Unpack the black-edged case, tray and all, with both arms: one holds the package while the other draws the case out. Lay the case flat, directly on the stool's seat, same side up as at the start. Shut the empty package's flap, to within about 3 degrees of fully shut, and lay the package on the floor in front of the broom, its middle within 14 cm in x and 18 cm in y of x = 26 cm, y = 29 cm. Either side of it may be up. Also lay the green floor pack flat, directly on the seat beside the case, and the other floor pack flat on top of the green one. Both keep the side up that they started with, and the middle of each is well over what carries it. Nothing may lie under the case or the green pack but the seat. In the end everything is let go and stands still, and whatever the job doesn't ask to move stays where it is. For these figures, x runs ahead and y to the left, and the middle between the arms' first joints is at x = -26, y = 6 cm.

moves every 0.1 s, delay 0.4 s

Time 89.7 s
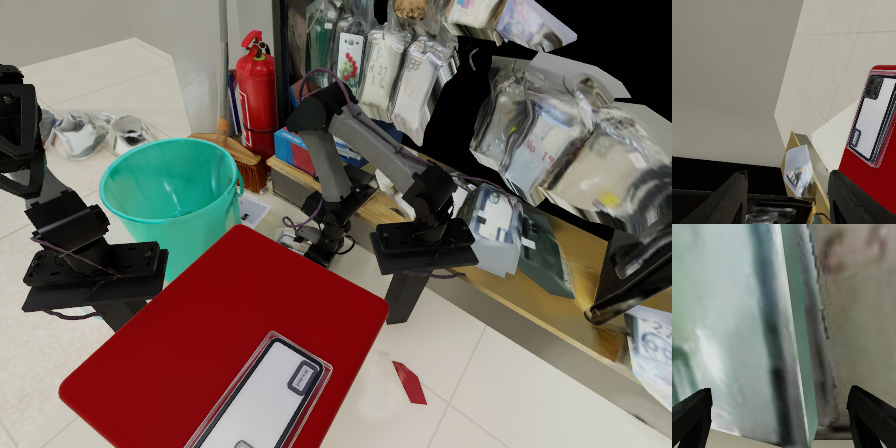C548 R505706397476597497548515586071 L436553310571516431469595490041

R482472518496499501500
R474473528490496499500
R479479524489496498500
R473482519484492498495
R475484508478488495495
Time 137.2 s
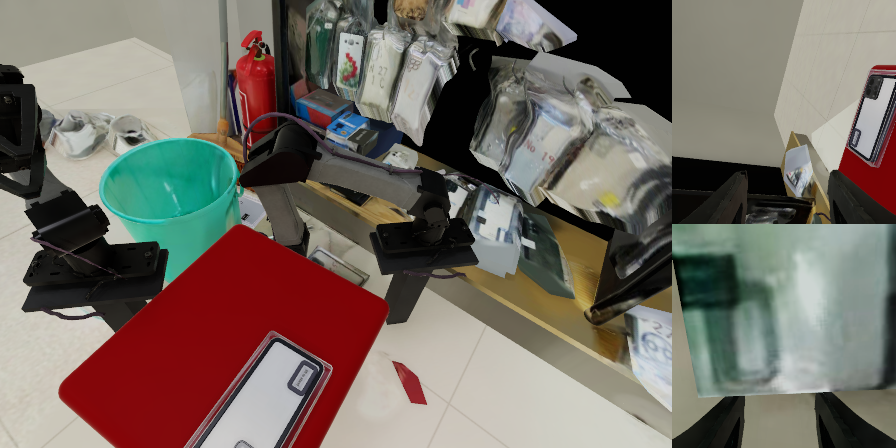C548 R485711381490597524593500537037 L436553310571516431469595490040

R506499497500500499493
R513499495499500497493
R525498497499500494486
R535497500498500492486
R543497507498500490486
R541497511497500490489
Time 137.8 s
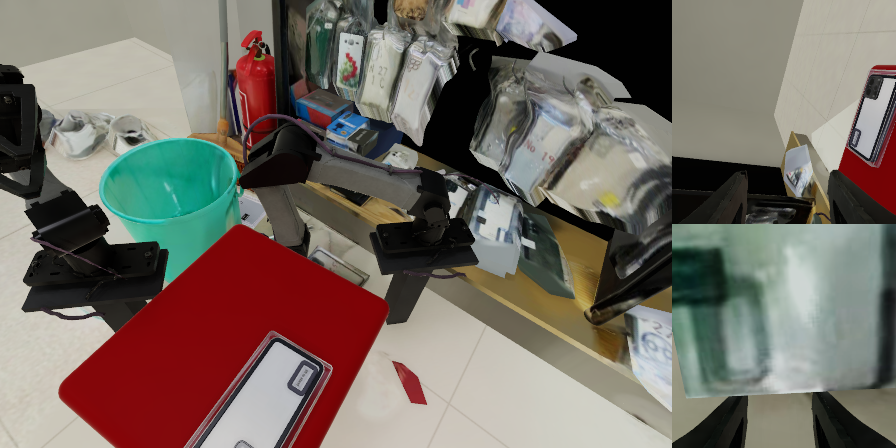C548 R486711381491597524593499537032 L436553310571516431469595490040

R526497511497500494492
R519498513497499495500
R516498513497497495500
R513498510497497496500
R509499510497497497500
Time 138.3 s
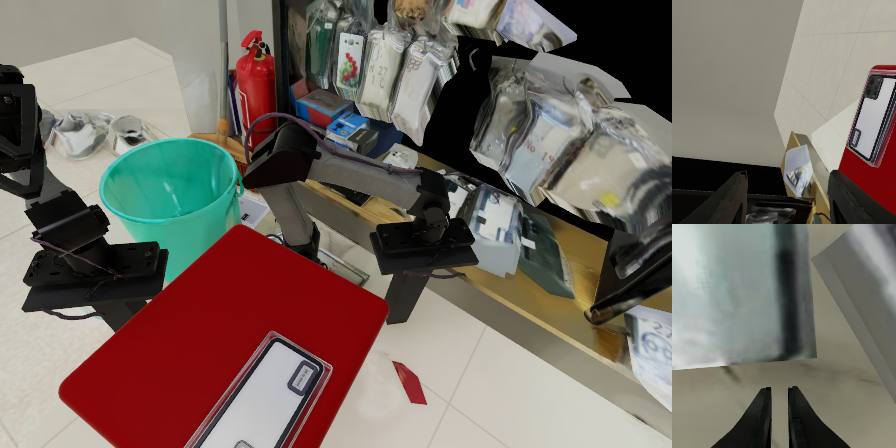C548 R498711383501597524593491535006 L436553310571516431469595490040

R505499508497496498500
R502499508498497499500
R501499506498497499500
R498500505498497500500
R497500505498498500500
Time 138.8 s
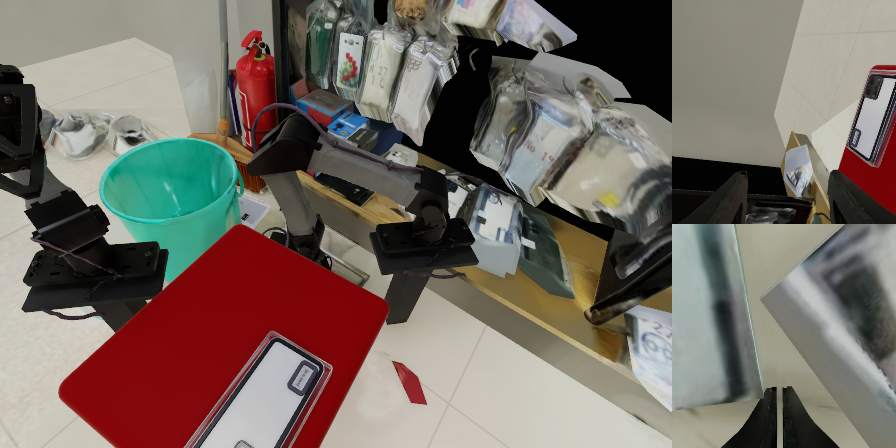C548 R501711388504597523593488535003 L436553310571516431469595490040

R497500506
R495500507498498501500
R496500506498498501500
R498500504498498500500
R498500502498498500500
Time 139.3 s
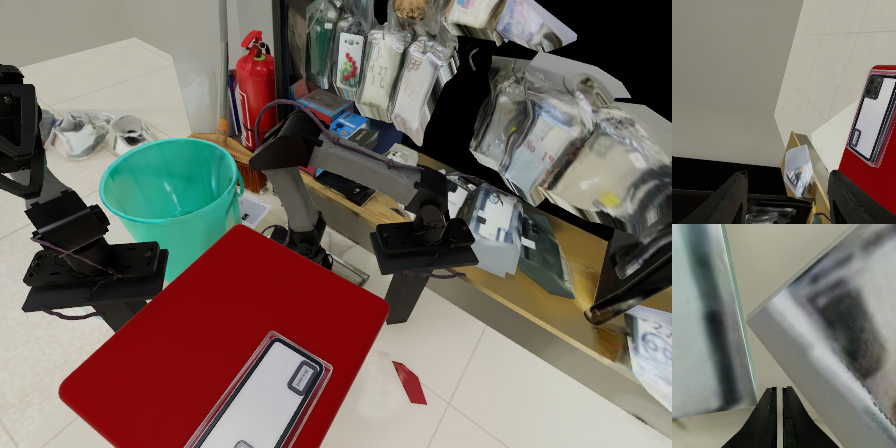C548 R501711391504597523593487536003 L436553310571516431469595490040

hold
hold
hold
hold
hold
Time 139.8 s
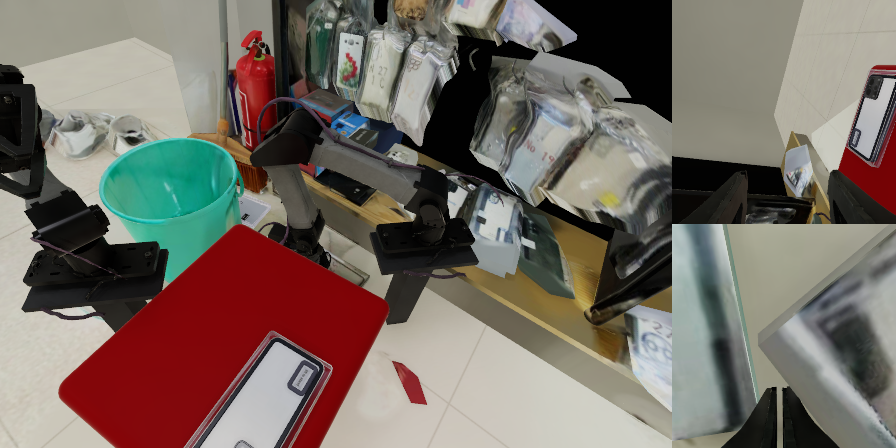C548 R500711393503597524593488536003 L436553310571516431469595490040

hold
hold
hold
hold
hold
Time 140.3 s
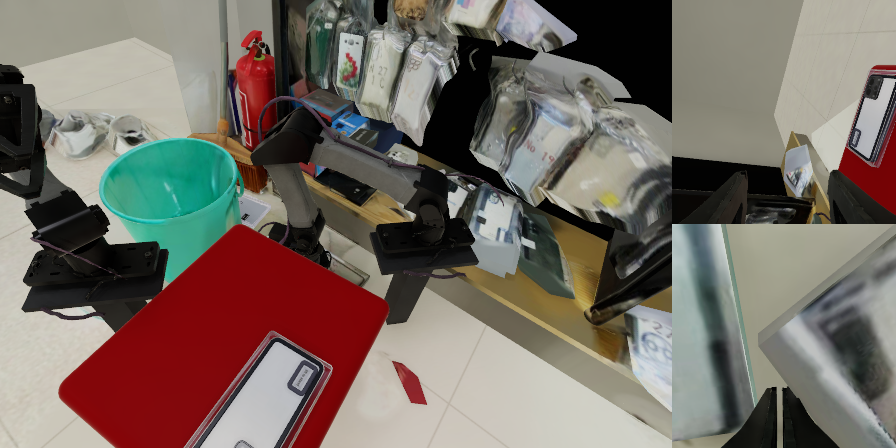C548 R500711393504597522592488537003 L436553310571516431469595490040

hold
R497499499500502502500
R495499499500503502500
R490499496501505504500
R485499494502508506500
R481499493502510508500
R477499492503511509500
R475498491503513510500
R474498491504514510500
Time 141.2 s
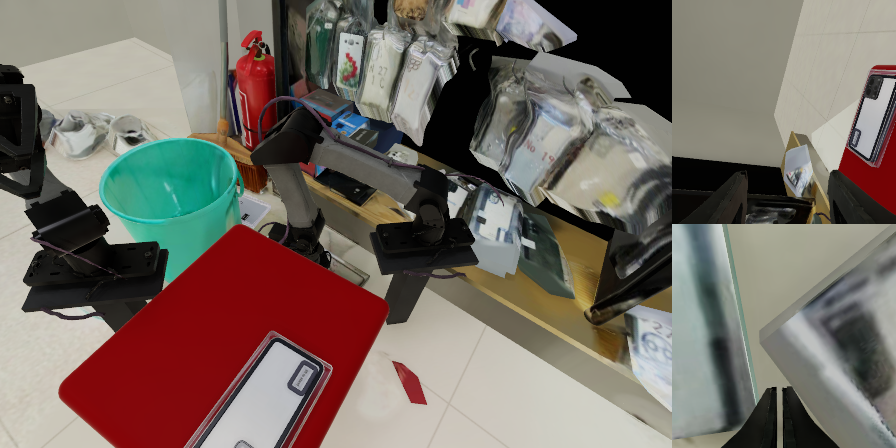C548 R500712392503598522593489536003 L436553310571516431469595490040

R475498491505514510500
R476498492505514510500
R478498493506515510500
R481499495506515509500
R485499497506512507500
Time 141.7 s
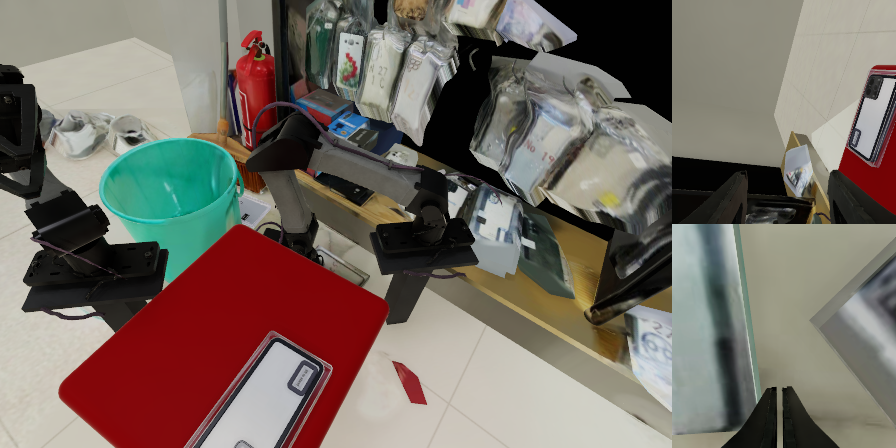C548 R493712389498597523597497525003 L436553310571516431469595490040

R488500498506511507500
R492501499506510505500
R493501499506509505500
R495502500506507504500
R496502500506507504500
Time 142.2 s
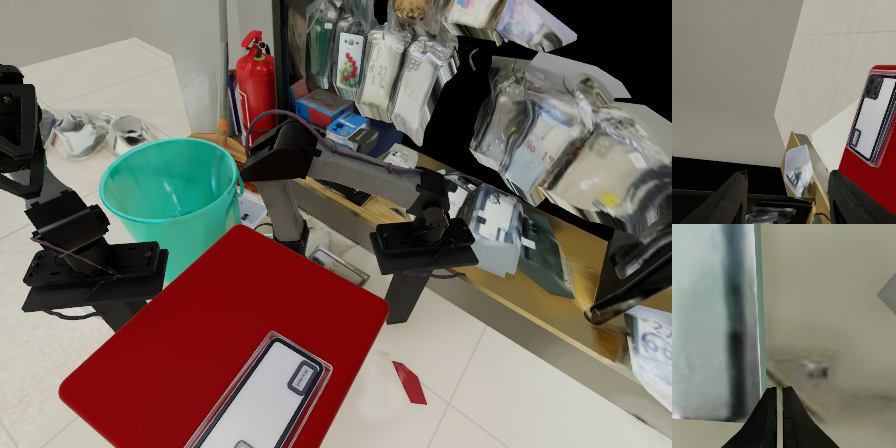C548 R484711385491596526599506512003 L436553310571516431469595490040

R497503500506507504500
R495503499506507504500
R496502500505506504500
R499502501505504502500
R502502502504503501500
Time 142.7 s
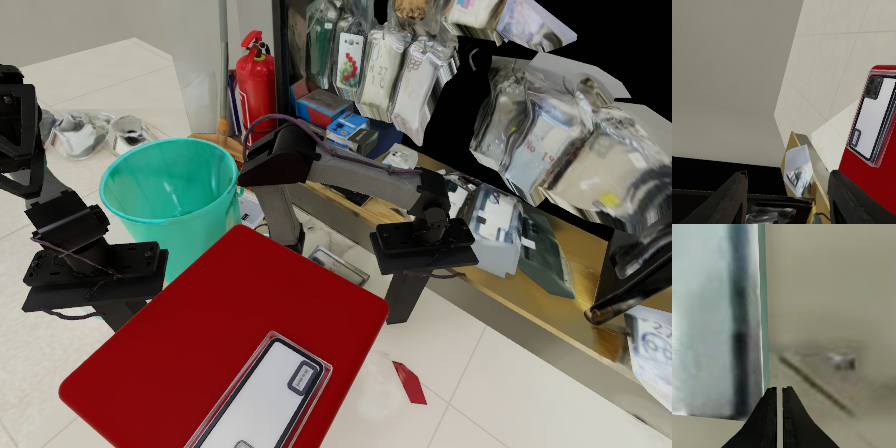C548 R481711384488595530599511505003 L436553310571516431469595490040

R502502502504502501500
R502503502504502501500
R502503501504502501500
R502502501503502501500
hold
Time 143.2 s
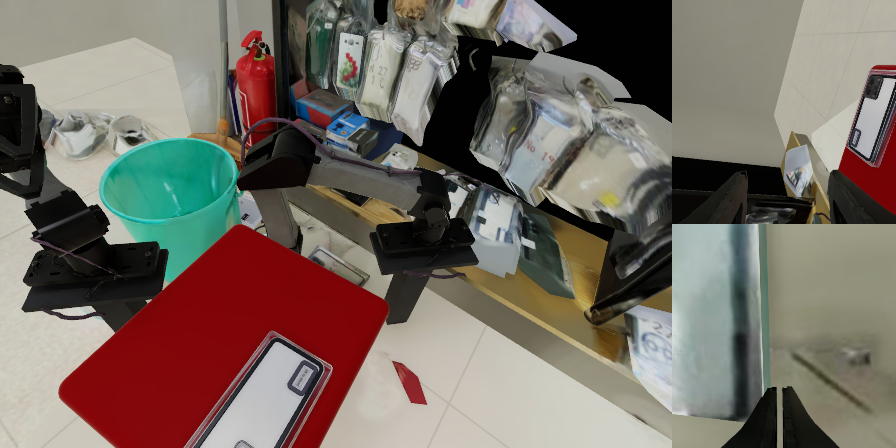C548 R479711384487594532599514502003 L436553310571516431469595490040

R498499501
R498499501
R498500500
R498500500
hold
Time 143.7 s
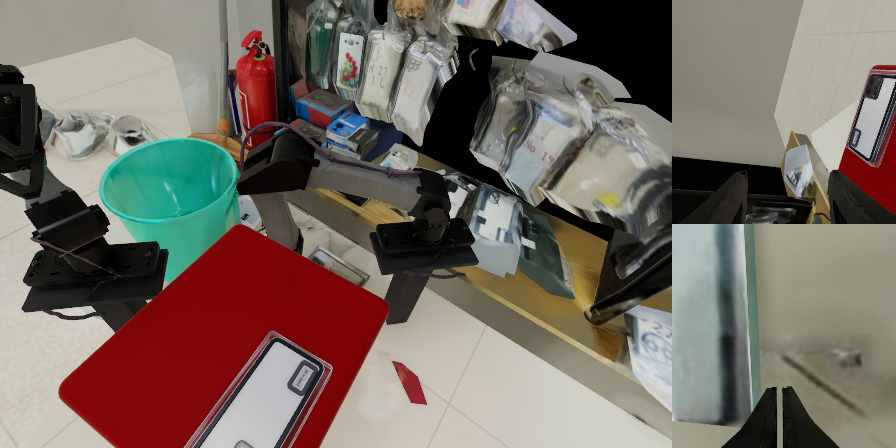C548 R480711384488593535599513500003 L436553310571516431469595490040

hold
hold
hold
hold
R498501498
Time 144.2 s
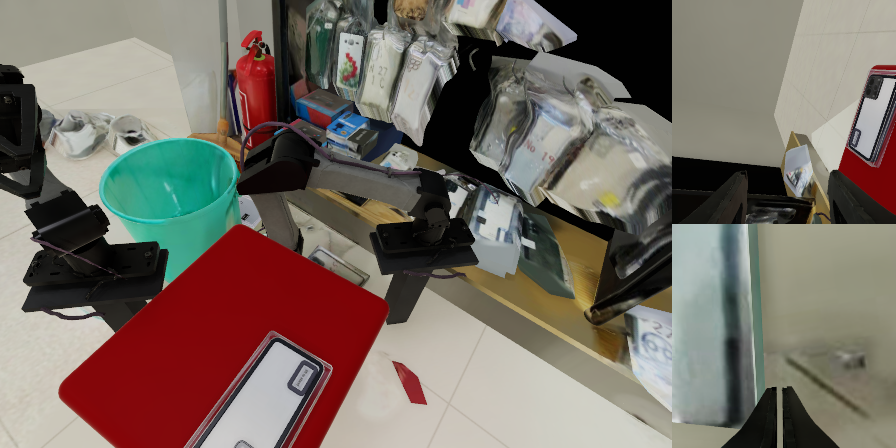C548 R480711384487592536599514500003 L436553310571516431469595490040

R495500498500499501500
R492500497
R490500497500499503500
R488500496500500503500
R488500496501500503500
R490499497
R493499499
R496499500
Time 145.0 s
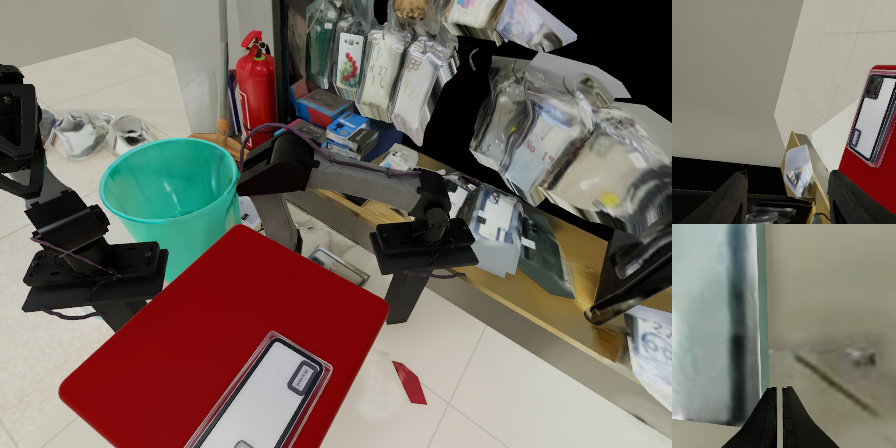C548 R479711384486592536599515500003 L436553310571516431469595490040

R497499501
R497499501
R497499501
R497500501
R498500501
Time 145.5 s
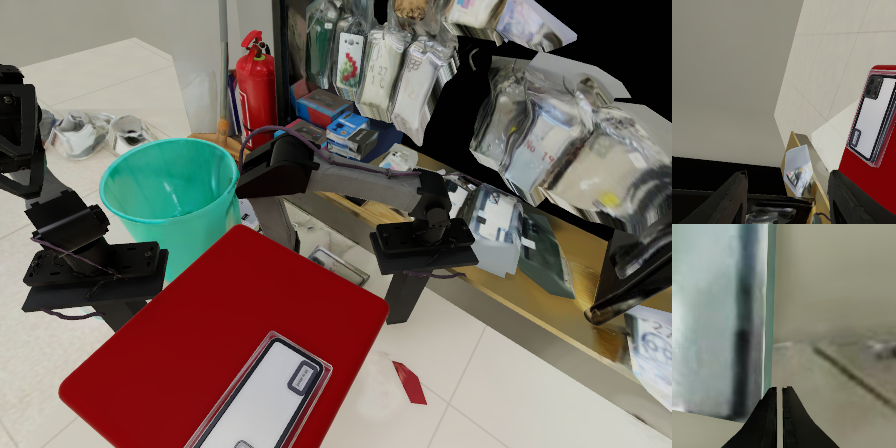C548 R476711383484592536598517501003 L436553310571516431469595490040

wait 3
R506494501499500499500
R511488503499500498500
R514479504
R512470503
R497468506498499504496
R485472509497499509500
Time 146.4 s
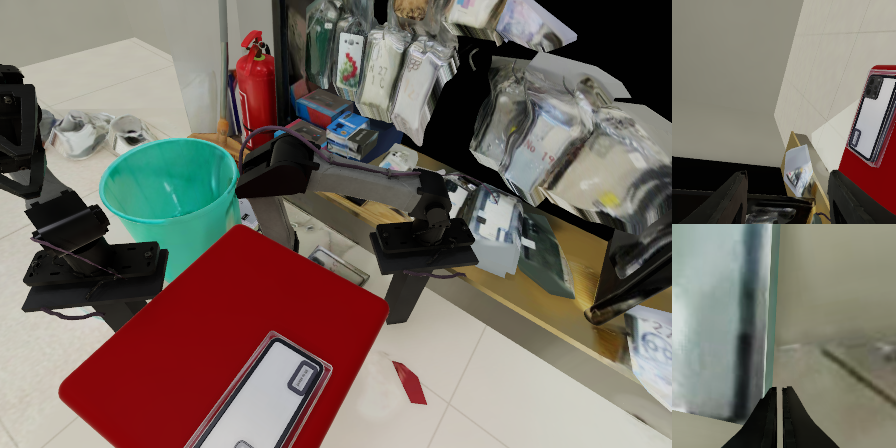C548 R476711383483591537598518501003 L436553310571516431469595490040

R484479511495498510500
R485483509494497511500
R487483507493496511500
R484482506493495512500
R480481507493495514500
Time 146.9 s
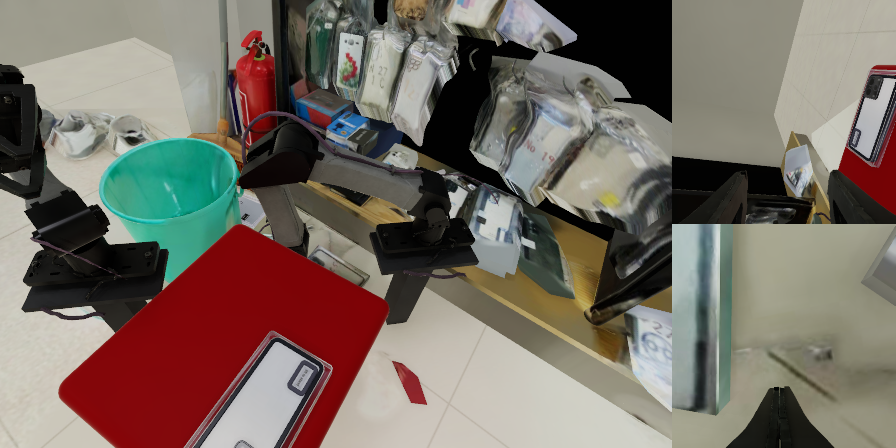C548 R483706385486592537599515499000 L436553310571516431469595490040

R477480508493495515500
R478480509493494516500
R478480509493494516500
R478480509493494516500
R478480509493493517500
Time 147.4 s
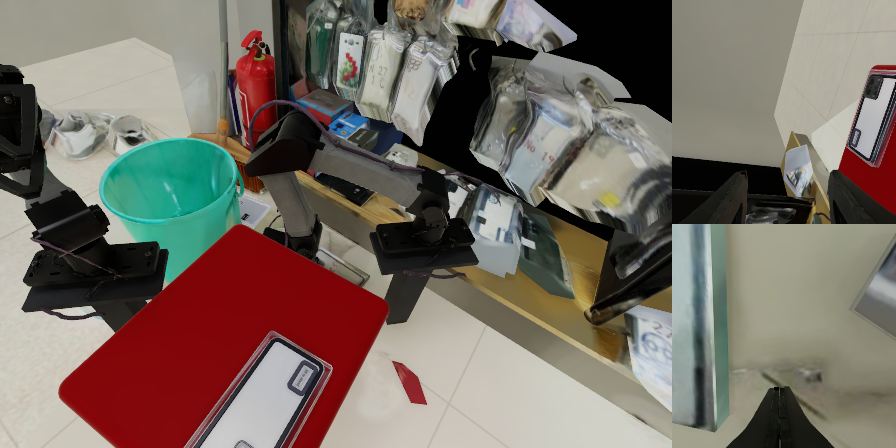C548 R485705389480593532598522497000 L436553310571516431469595490040

R479481510493493518500
R481483510493493518500
R483485511493492518500
R486488511492492518500
R491493511491491519500
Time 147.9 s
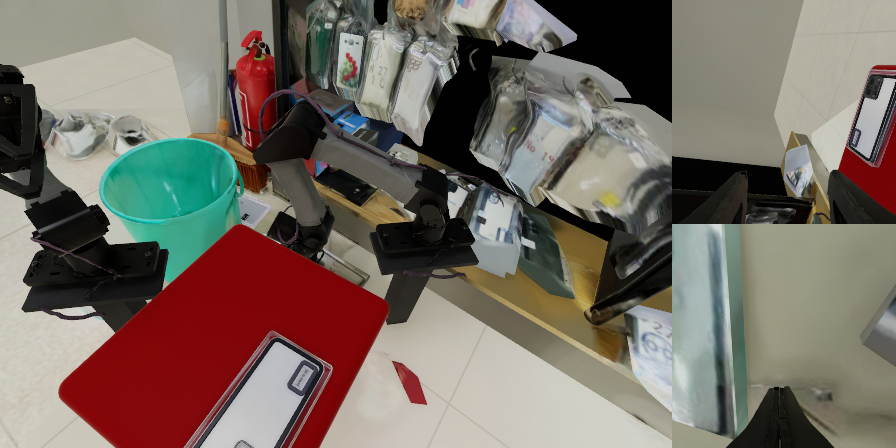C548 R484703394469592525594533495000 L436553310571516431469595490040

R495497510490491520500
R494499511490490521500
R488496512491489523500
R483492508494489521500
R480492503497489517500
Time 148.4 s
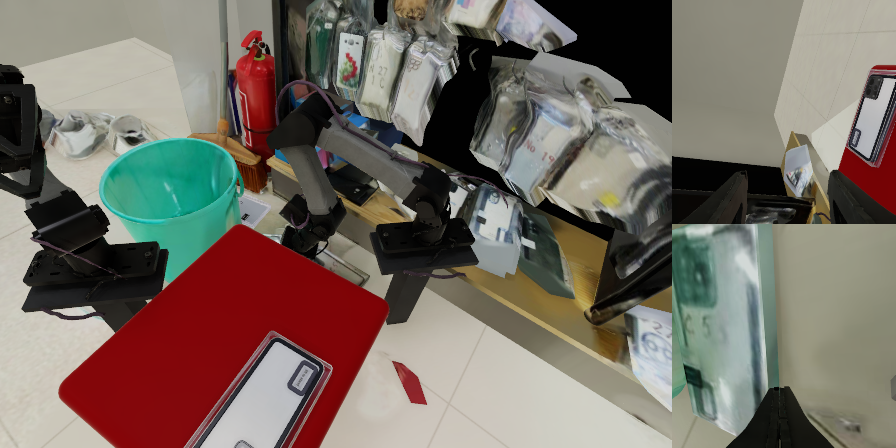C548 R483701402453587518587549491000 L436553310571516431469595490040

R482494497499490513500
R485497494500491509500
R489496495500493508500
R490496496501493507500
R489497498501494507500
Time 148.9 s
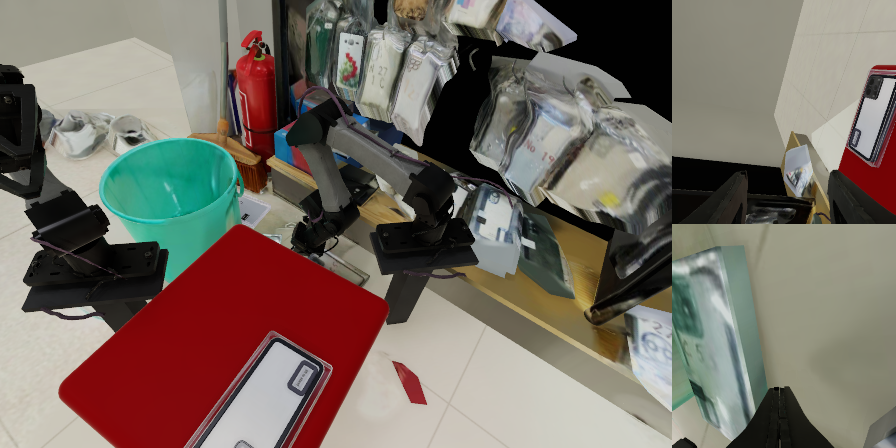C548 R485705407441580509579560486000 L436553310571516431469595490040

R489499498501494507500
R489499498501494507500
R490496498501494507500
R490493498501494507500
R490491498501494507500
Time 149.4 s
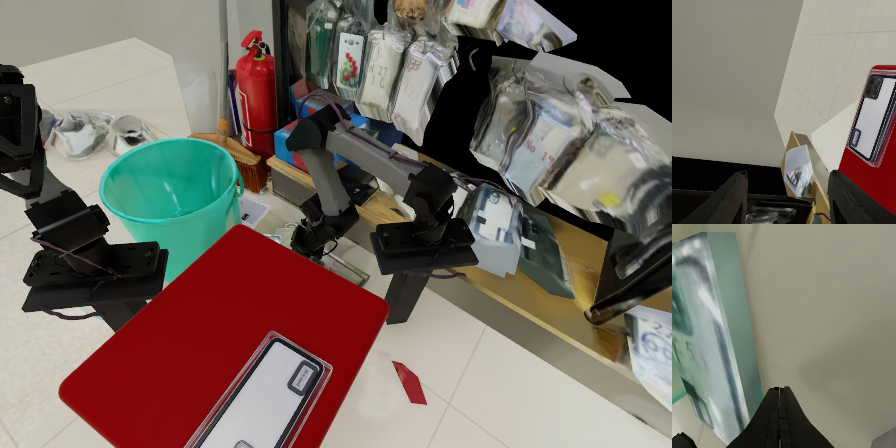C548 R484708406439579507578561487000 L436553310571516431469595490040

R489490499502494507500
R490490498502494506500
R490491498501494506500
R491492498501495505500
R493493499501497504500
R495495500501498503500
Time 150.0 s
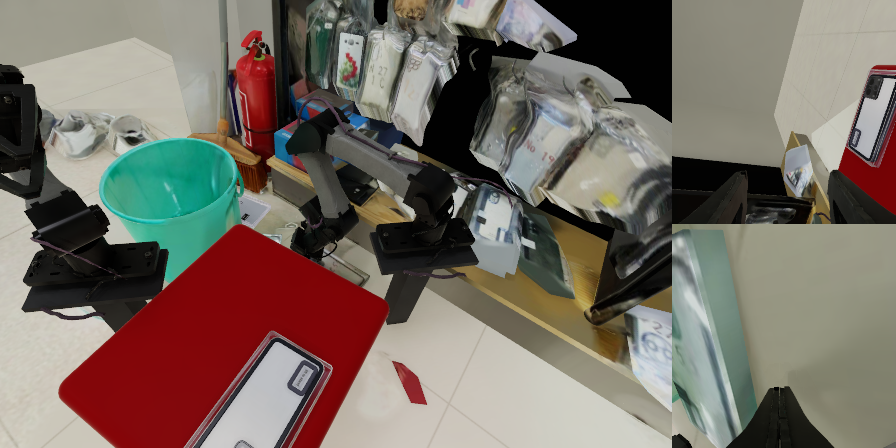C548 R484710406439579506578561488000 L436553310571516431469595490040

R497497501
R499498501
hold
hold
hold
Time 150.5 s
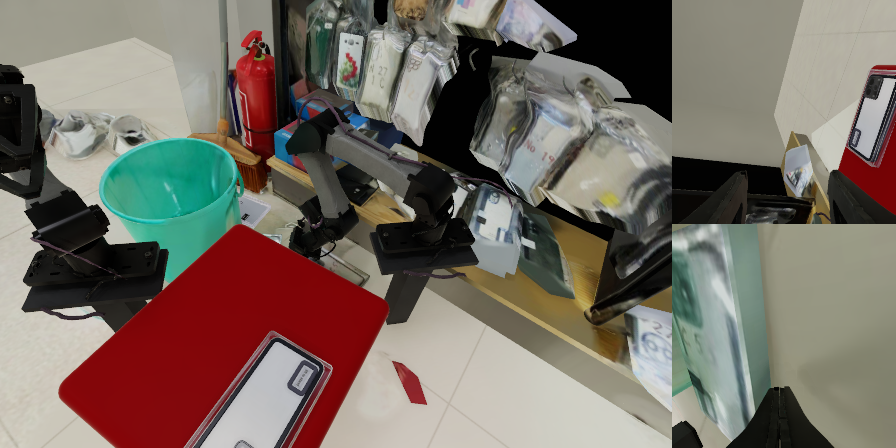C548 R481708405435576504575565492000 L436553310571516431469595490040

R500503501
R500507501
R497510501
R494513500
R494511499
R495510497498501497500
R497509495497502496500
R499510495497502495500
